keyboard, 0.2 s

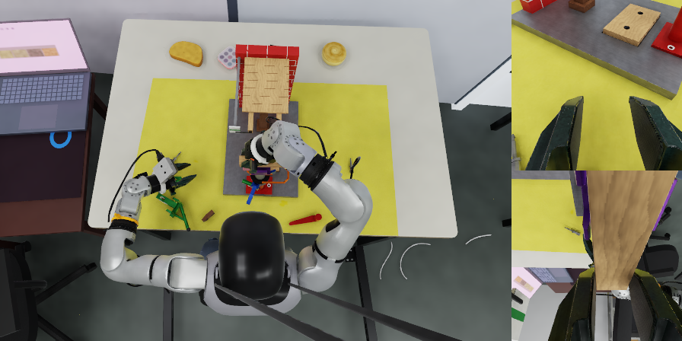R -20 762 261, -47 88 2, 0 2 -100, 22. L -182 947 290, 78 43 46, 51 -1 -86, 34. Camera 1024, 1 96 30, 100 -1 0

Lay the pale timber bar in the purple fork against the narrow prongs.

R> f6 w1 x22 L> x1
